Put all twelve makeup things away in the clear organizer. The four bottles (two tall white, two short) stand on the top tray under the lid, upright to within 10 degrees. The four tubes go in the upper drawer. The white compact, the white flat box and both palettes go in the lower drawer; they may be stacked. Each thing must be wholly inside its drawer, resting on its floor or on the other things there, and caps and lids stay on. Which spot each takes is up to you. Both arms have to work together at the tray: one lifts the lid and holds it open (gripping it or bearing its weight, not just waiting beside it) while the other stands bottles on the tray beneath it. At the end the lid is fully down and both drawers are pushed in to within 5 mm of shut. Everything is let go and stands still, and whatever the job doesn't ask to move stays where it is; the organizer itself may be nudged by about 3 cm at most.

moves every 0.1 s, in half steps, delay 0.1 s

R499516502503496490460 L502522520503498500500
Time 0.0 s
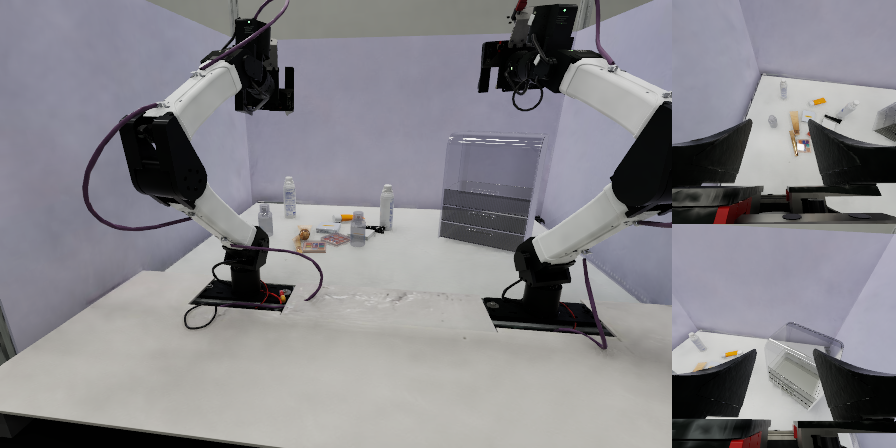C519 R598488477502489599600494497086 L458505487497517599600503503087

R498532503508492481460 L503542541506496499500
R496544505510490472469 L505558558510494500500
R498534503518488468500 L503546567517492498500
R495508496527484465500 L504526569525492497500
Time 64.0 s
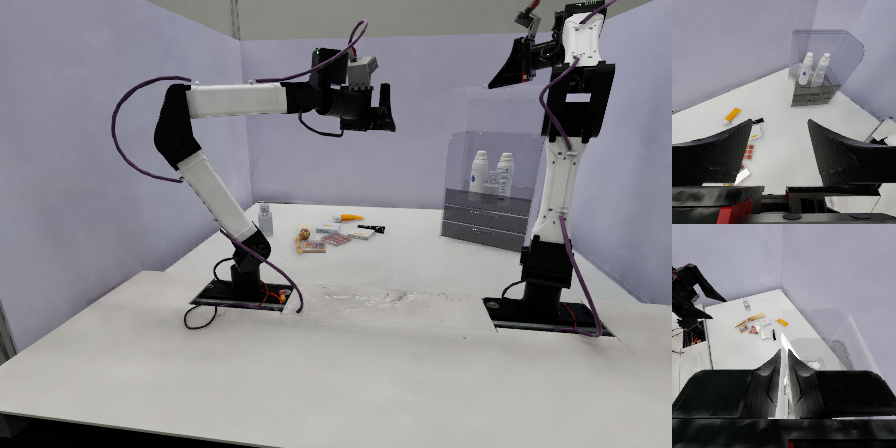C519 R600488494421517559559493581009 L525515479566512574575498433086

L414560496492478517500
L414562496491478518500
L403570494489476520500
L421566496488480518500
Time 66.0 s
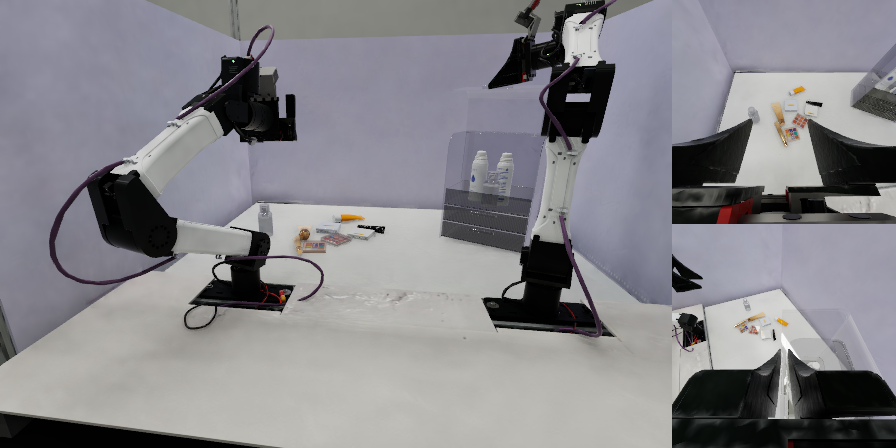C519 R600488494421517559559493581009 L458526476511514598599498490086

L503588515489520507500
L518590522493528505500
L501604531493518505500
L495584526493512505500
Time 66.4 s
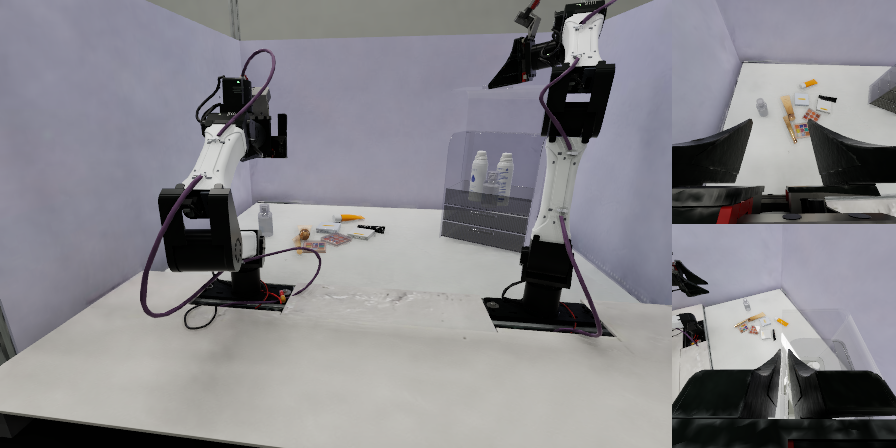C519 R600488494421517559559493581009 L456537479512517598599498488086

L495578529496512505500
L492578532499510504500
L479598539498504503500
L482584529
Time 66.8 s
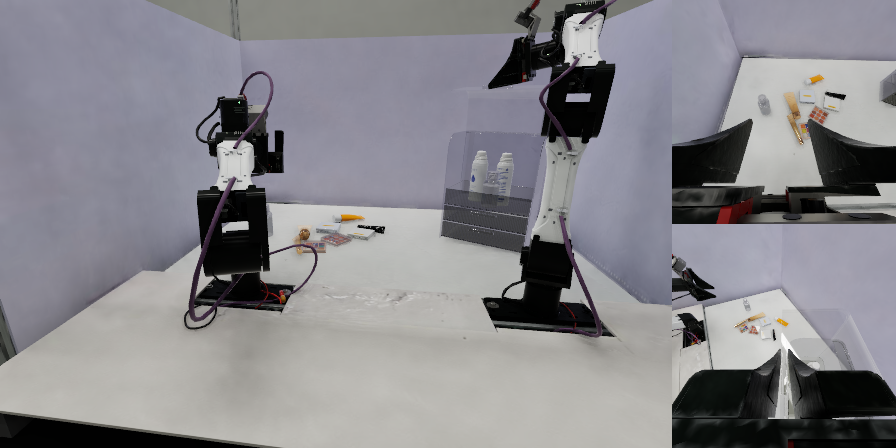C519 R600488494421517559559493581009 L453546484512518598599498488086

L482578529498502503500
L480578532500502503500
L469598539498498503500
L475590531494498501500
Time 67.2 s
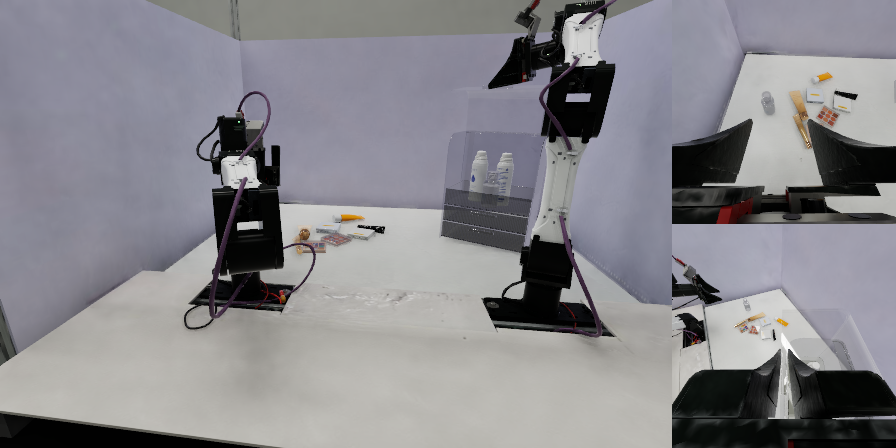C519 R600488494421517559559493581009 L449555488510518598600499490086

L477584533496500502500
L477580535499500504500
L471590536499498504500
L478584528
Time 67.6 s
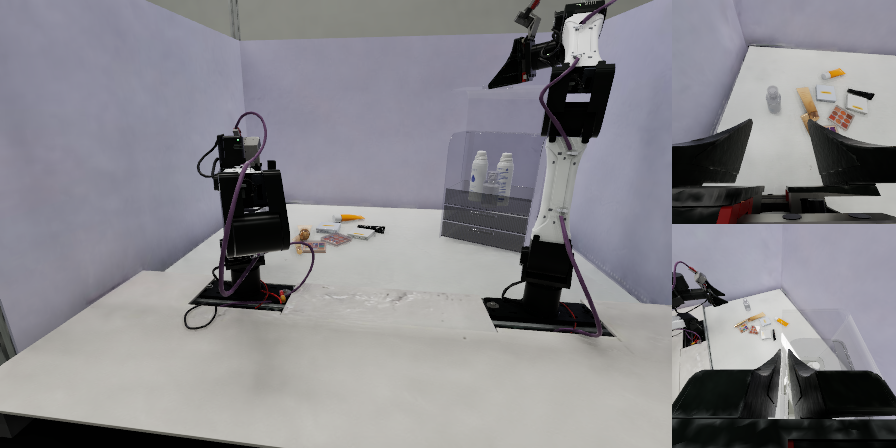C519 R600488494421517559559493581009 L446564493508519598600498492086

L486562530
L494538533506500505500
L498536534506500505500
L500542528
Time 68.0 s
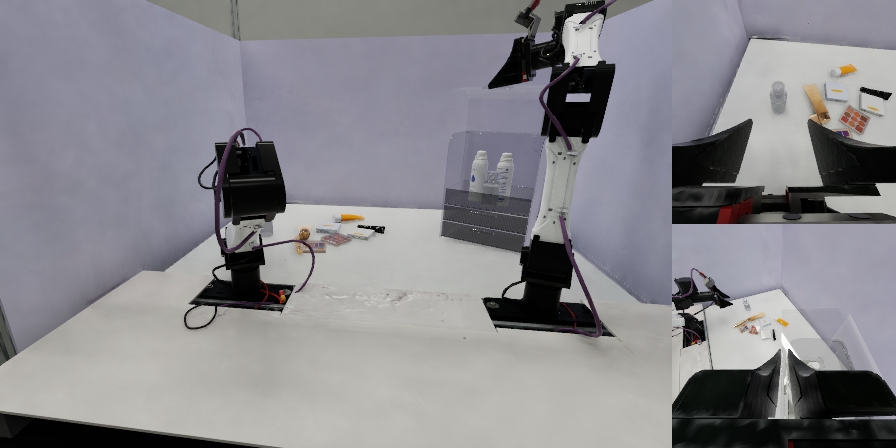C519 R600488494421517559559493581009 L443570499507519598600499493086

L501538518
L499532512
L499528507
L502534504
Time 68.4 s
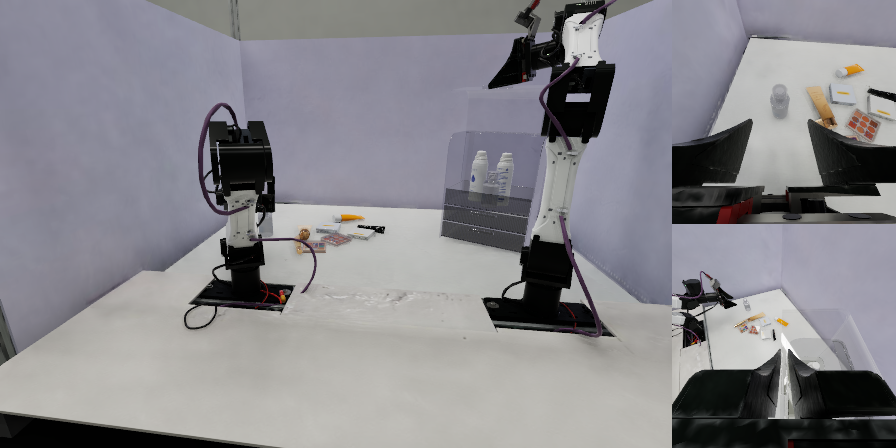C519 R600488494421517559559493581009 L443572504507518598600500493086

L504540501
L506542499
L507538495
L506538489494500498500
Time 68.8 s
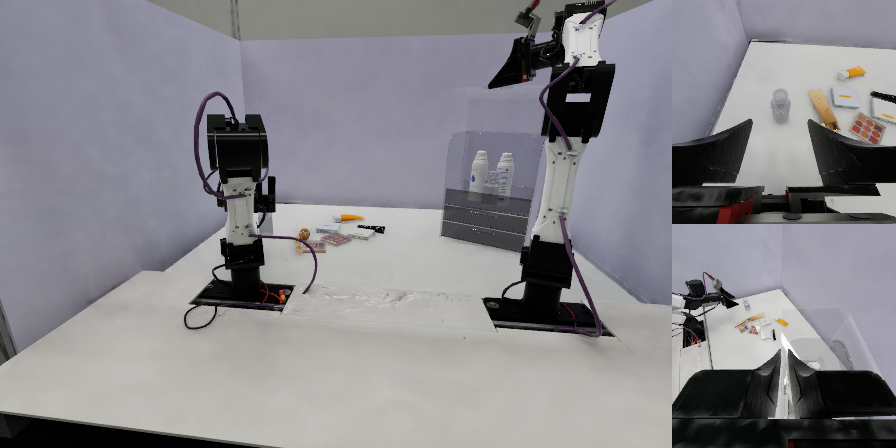C519 R600488494421517559559493581009 L443573506507517598600500493086

L505534484494500498500
L505534484493500499500
L506540482490500497500
L505542481490500497500
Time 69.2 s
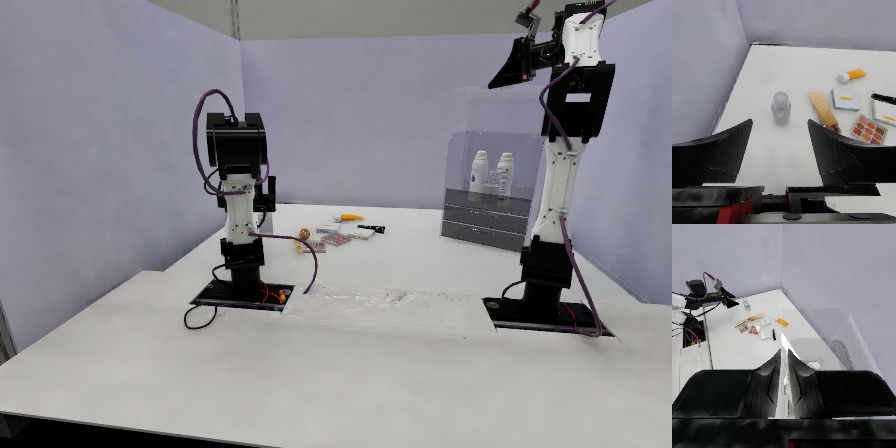C519 R600488494421517559559493580009 L443572507506516599600501494086

L508542481490500497500
L508542481490500497500
L508542481490500497500
L506542479490502497500
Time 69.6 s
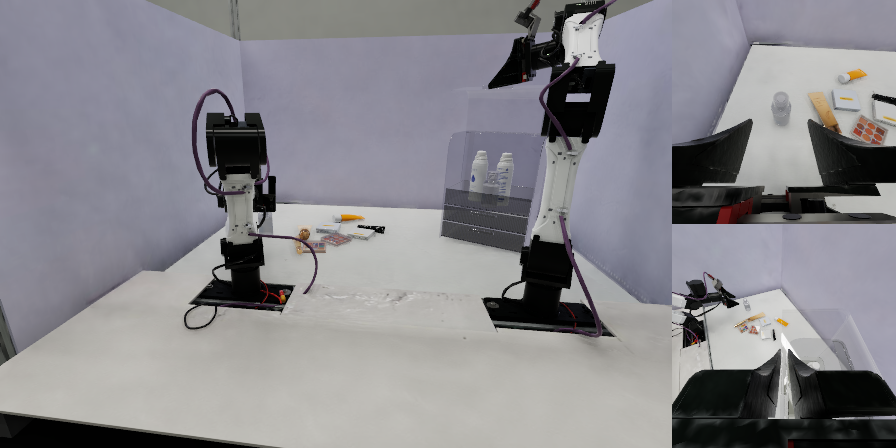C519 R600488494421517559559493581009 L443572507506516599600501494086

L505542481490502497500
L505536484490502497500
L506528487491502498500
L506526487493502499500
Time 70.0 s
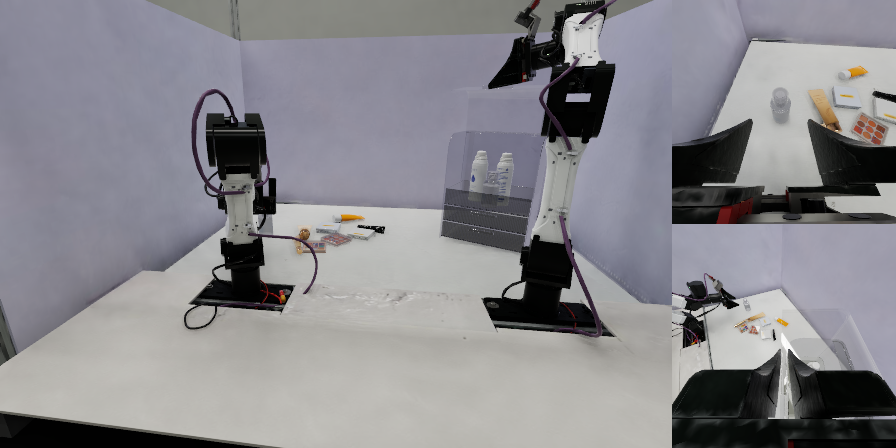C519 R600488494421517559559493580009 L443575506506517598600501494086

L506526487493502499500
L506526487493502499500
L506528487491502498500
L506528487491502498500
L506526489494502498500
L506524489494502498500
L506522489494502498500
L505520491
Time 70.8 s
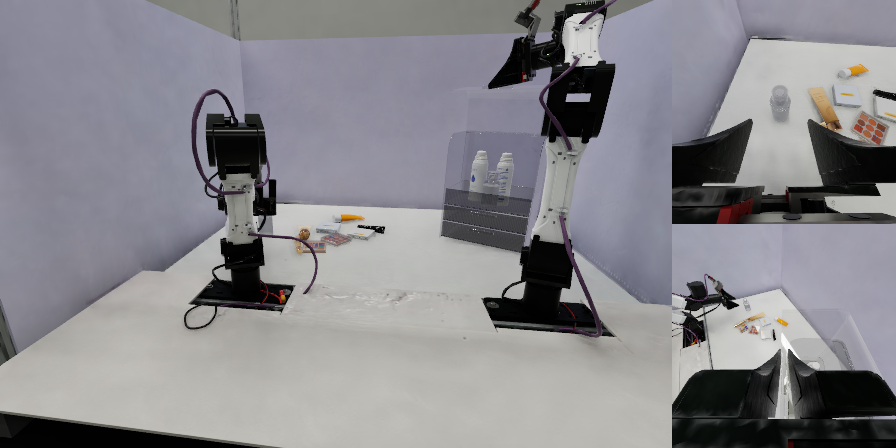C519 R600488494421517559559493581009 L443575505506518598600500494086

L505518491
L505518491
L505518491
L505518491
L504526514
L505534539
L504536562
L500526577
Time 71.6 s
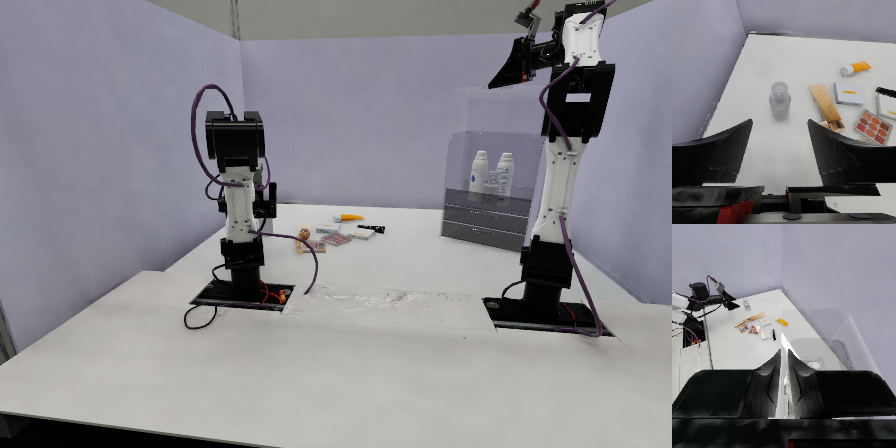C519 R600488494421517559559493580009 L445587508508529595600497492086

L495494590515498504500
L488462603528496507500
L489462588526496505500
L489470568522496505500
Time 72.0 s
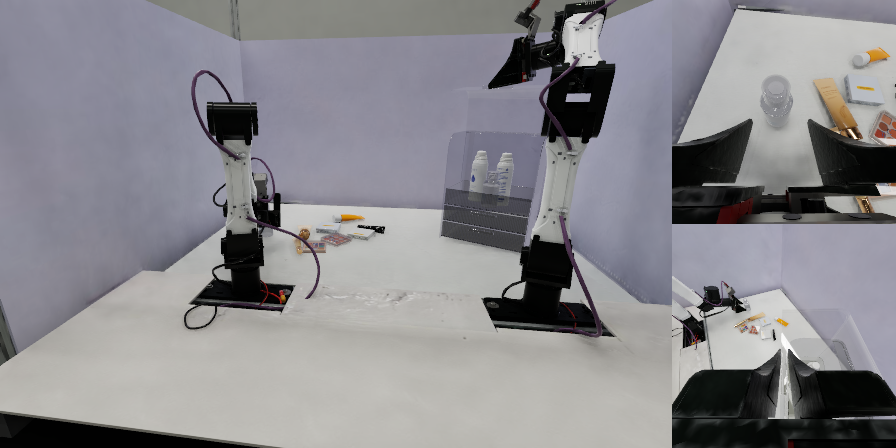C519 R600488494421517559559493580009 L444590518508527596600498492086

L492468552518496504500
L494470546516498502500
L494474536513498503460
L495478526510498503460
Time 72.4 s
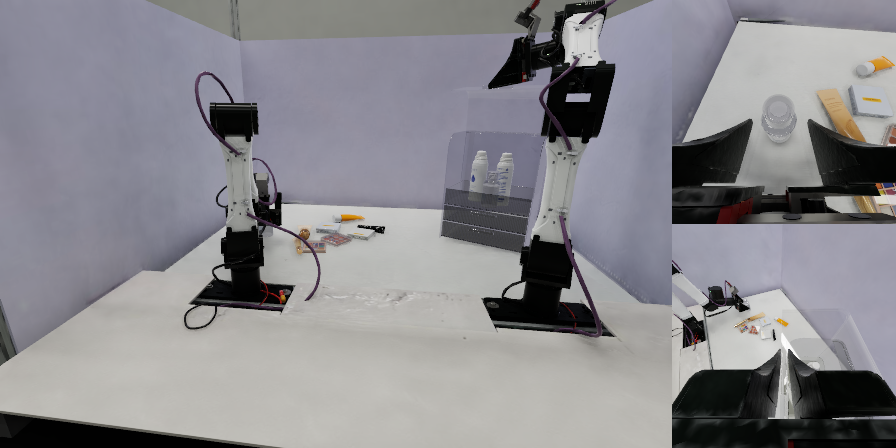C519 R600488494421517559559493581009 L444589523508523597600499492076

L495480519509498502460
L495478519509498502478
L495478519509498502482
L495478519509498502484
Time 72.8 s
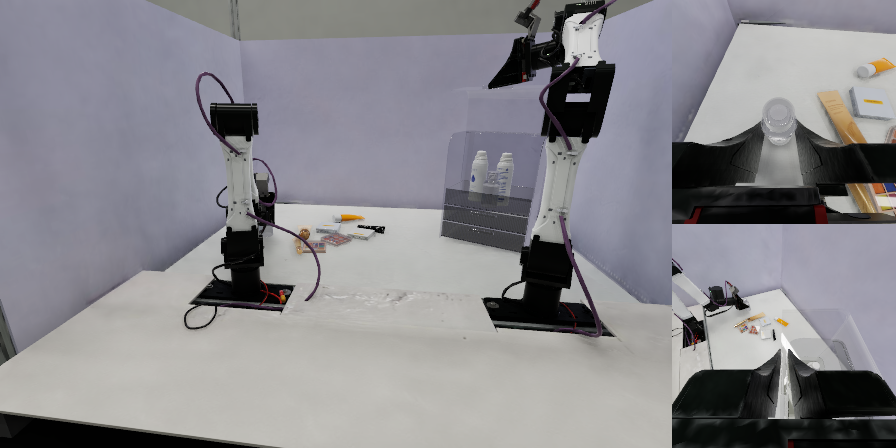C519 R600488494421517559559493580009 L444590523508523597600499492042

L496478518509498502485
L496478518509498502486
L496478518507498501486
L498440516507498501490
L499402514507498501490
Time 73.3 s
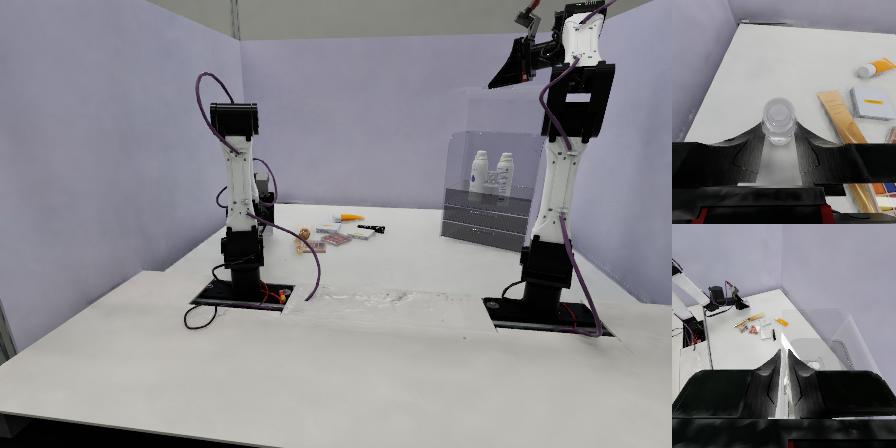C519 R600488494421517559559493580009 L444590523508523597600499493040

L528376507507502501490
L557362502510506500490
L581402495506508499490
L587452487497506498490
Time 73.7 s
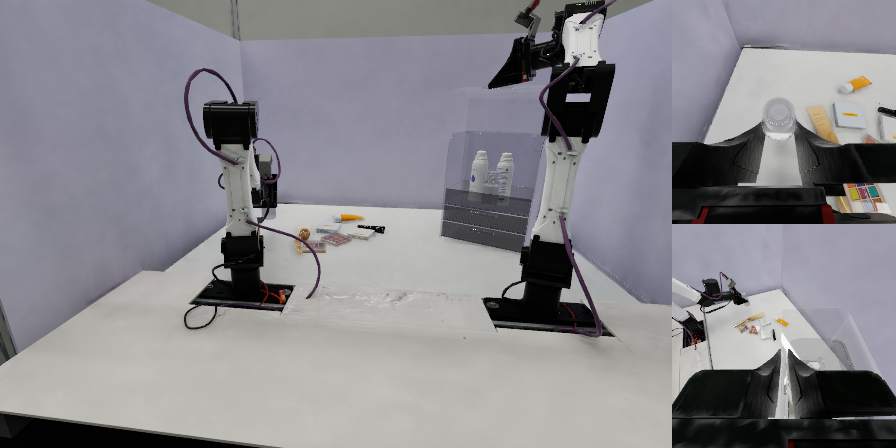C519 R600488494421517559559493580009 L452570523512516598599501488040

L580480486494502498490
L548484494
L545466495503496500490
L552452495508498499490
